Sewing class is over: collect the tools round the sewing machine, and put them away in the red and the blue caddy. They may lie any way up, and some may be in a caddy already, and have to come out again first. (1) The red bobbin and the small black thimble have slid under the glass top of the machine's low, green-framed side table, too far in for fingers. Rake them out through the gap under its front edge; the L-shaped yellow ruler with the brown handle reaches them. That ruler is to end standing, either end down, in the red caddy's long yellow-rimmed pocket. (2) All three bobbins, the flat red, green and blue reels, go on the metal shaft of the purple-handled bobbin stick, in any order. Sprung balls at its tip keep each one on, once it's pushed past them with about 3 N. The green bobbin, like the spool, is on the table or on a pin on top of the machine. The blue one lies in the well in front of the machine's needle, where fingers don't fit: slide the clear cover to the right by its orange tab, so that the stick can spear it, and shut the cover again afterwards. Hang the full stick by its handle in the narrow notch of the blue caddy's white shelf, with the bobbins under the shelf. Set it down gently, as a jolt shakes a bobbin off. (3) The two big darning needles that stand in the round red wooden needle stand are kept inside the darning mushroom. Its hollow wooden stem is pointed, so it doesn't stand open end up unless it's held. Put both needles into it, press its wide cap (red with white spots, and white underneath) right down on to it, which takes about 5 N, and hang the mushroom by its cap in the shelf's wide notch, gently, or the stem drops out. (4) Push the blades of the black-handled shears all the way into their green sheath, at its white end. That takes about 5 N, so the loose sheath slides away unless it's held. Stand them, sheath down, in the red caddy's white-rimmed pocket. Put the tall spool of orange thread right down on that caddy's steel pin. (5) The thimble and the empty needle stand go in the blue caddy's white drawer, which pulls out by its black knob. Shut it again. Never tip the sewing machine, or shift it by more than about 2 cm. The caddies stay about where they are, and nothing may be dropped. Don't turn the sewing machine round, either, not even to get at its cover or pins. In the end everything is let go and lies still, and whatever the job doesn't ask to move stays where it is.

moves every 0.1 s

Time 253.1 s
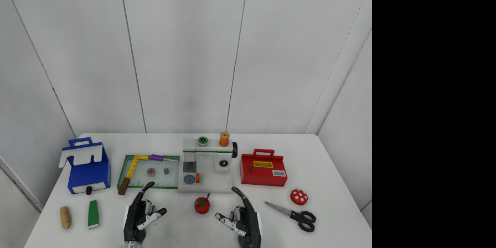C543 R533675342435436540554496584096e545696232 L476672347579452537459502591095e459696240

R509504499497500495500 L497501500501501505461
R518507499494499490500 L493501500502501510461
R530509499492499486500 L487503500502499516487
R537509499491500483500 L481506500502497519500e465502500
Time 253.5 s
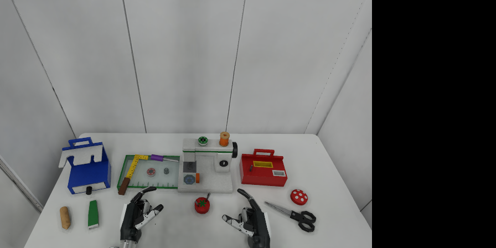C543 R540678342427448544553498585096e553697232 L474674347586464536460495591057e454696240

R538509498490500481500 L479505500504497520500e462501500
R538508498490500481500e553495500 L481505499504499521500
R538508498490500482500e554492501 L484503498505500521500
R538508499490500482500 L485502498505501521500
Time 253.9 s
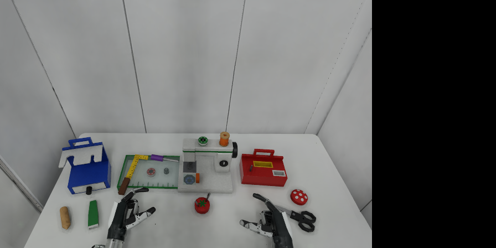C543 R554683341418473551553498585096e574693232 L468677347592488537462480590057e442696240

R538507500490500482500 L484502498505501520500
R535512498489497478500 L484502499505501520500
R534513497488496477500 L484503499505501520500
R535512498489498479500e570433526 L484503499505501520500
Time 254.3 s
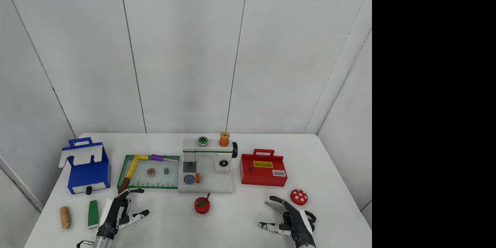C543 R569688341415500553553499585096e611673238 L463679347593511535470466589057e431695241

R522506499494498486500 L489500499503501512500
R523505500494498487500 L489500499503502512500
R528509500491499485500 L489502499504502516500
R524505501494500488500e524459519 L491500499504501512500
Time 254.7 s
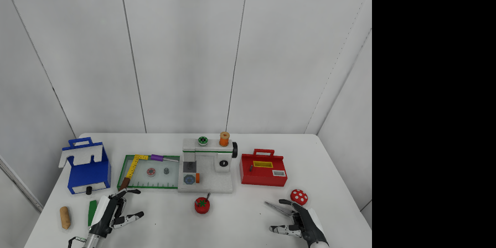C543 R578691340416520551551499586096e624657244 L459681347590527534479458588057e424693242

R527503502494499487500 L490500499504502512500
R530508500491499485500 L488503499505503517500
R538510500490500481500 L485504500505504520500e465486506
R540507501490499480500 L484504500505504520500e463484506
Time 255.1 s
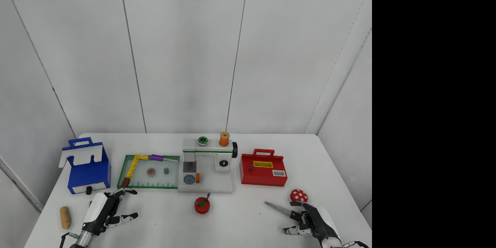C543 R588695339421541546550500586096e630641252 L455682347583545533493450586057e416690244

R539506501490499481500 L484505500505504520500
R540505503490499481500 L485504499505505519500
R540505503491499481500 L486504499505506519500
R541504504491499481500 L487504499505506520500e465477508
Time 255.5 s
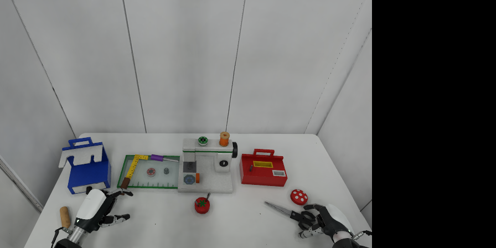C543 R602700338433565536549502587096e632625263 L450685346571563531513445583057e405684246

R534503505492500483500e494466533 L486504500505506519500e463474508
R528500506494499485500 L484503499506506519500
R515496508498499491500 L482503500506506519500
R506495506500499497500 L485503500506507519500e469471510
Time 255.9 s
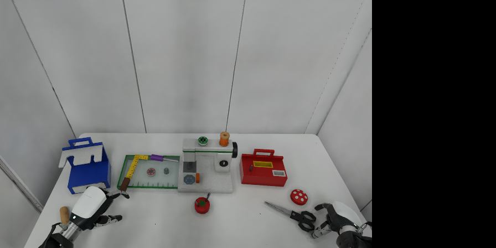C543 R611702339444577531549501587096e630616272 L445687346555578531533445577057e394676249

R502497503 L485504500506507519500e467467511
R503499501e497491510 L483504500506508519500
Re496490512 L480503501505507519500
R501497502 L481504501505507518500e477469510
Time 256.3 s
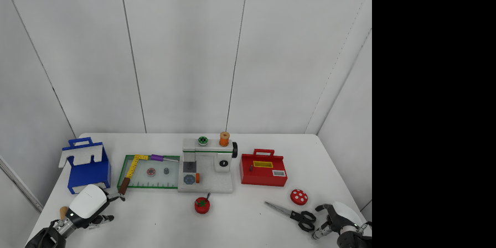C543 R612702338444577530549502587096e630614275 L439690346536587533554451569057e385666252

R501496503 L482505499505508518500e476466511
L480506498505509519500
Re495492511 L478504501506509518500
Re495491513 L479504501506508517500
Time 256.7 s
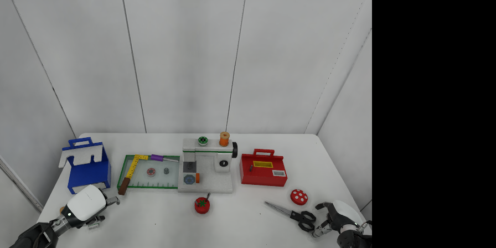C543 R612701339444577531549501587096e629613276 L432693346517591537572463558057e379656256

L480507500505509517500e485468511
L481508498504510517500e484465513
L476506500505510518500
Re495494510 L474502504506509516500
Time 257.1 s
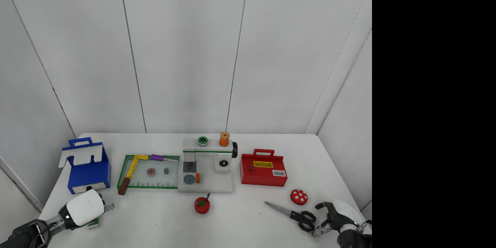C543 R612701339444577530549501587096e628612278 L425697346500591542587479545057e375647260

Re495494512 L484500502503506509500
L489503499501505508500e494478509
L490505497502507508500e494476510
L487503499502507509500
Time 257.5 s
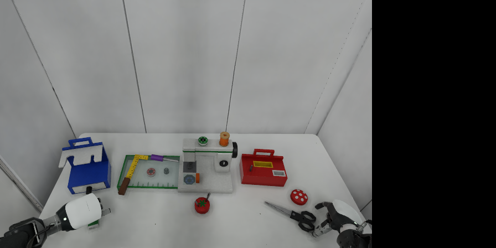C543 R612701339444577530549501587096e627610280 L420700345493589544592489537057e373641263

L487500502502504507500
L494499501501502503500
L496501499501503503500e497485507
L495503498501504504500e497482509
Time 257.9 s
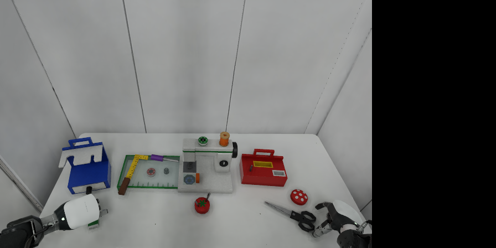C543 R612701339444577530549501587096e627610280 L418701345489588546594494533057e372637264

L492500500501504505500
Re498498505 L491496504502503505500
Re498498505 L494498502502502503500
L497500499e499491504
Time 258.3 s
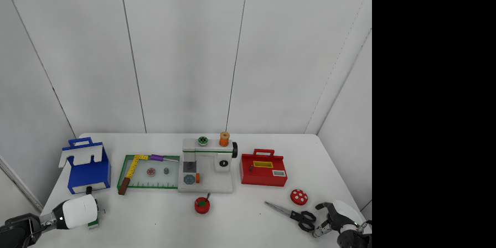C543 R612701339444577530549501587096e627610281 L415701346485586549595499530057e372634266

L500501497e499492504
hold
L500497501
hold
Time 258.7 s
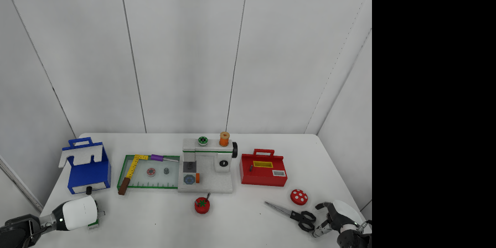C543 R612701339444577530549501587096e627610281 L415701345485586549596500529057e372632267

hold
hold
hold
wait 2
R495506503 L500509502499501500500
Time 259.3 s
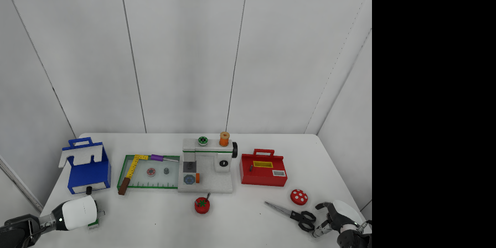C543 R612701339444577531549501587096e626610282 L414701346486586549596499529057e372633267

R491512505501501500500 L500518504498502501500
R487515506 L499522507
R487517503 L503521507
R492511503 L504513505e505502514
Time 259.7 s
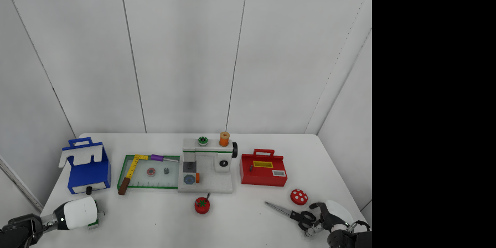C543 R608706342445577532550500587096e624614286 L412707348485586548596501529057e373636270

R496505501500500501460 L504506502500501499460e503496511
R499502500500501500460 L503501502500502501460
R500499500500500500460 L502501501500501500471
R500499500500500500460 L501501500500500500473
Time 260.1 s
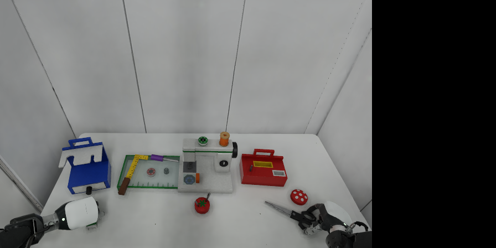C543 R608706341445577532550500586071e624615287 L413708348485586548596501528033e374635272

R500499500500500500460 L501502500500500500473
R499500500500500500460 L502502499499501500473
R500495498 L501494499499500500490
R500488497499499500490 L499487500
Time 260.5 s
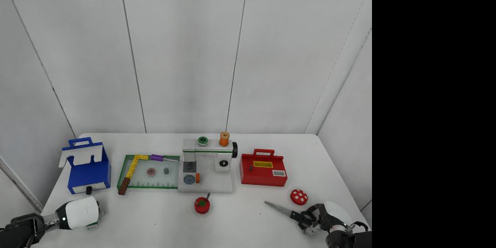C543 R608705341445577532550500586071e624614286 L414707348486587547596500527033e374634273

R500484497 L498482501
R501482500 L497480502
R500489500 L497486502
R499495499 L498492502e498490502
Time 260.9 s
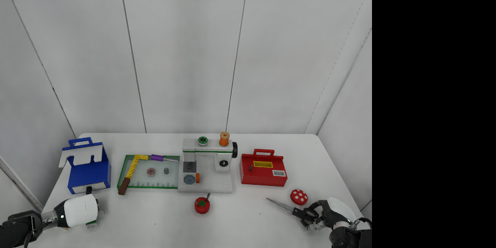C543 R608700341445577532550500587071e625610284 L414703348486587547596500527033e373631272

L498496502e499492502
L498496502
L499495503
L499496502
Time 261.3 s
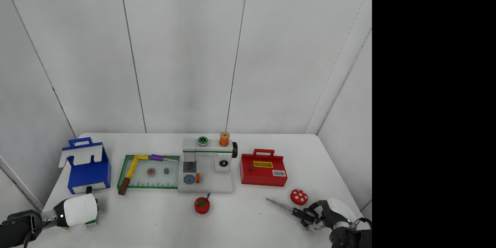C543 R608700341445577532550500587071e625610284 L413703348486587547596501528033e373630273

L499498500
L499498501
hold
hold
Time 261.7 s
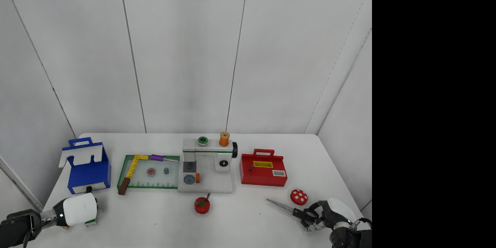C543 R608700341445577532550500587071e625610284 L413702348486587547596501528033e373629273

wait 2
R496494499504498501490 L515497499497499501490
R492487498508495502490 L529494498493498501490
R494490497506496502490 L529493498494500500490
R496491495506496502490 L531491499494500500490
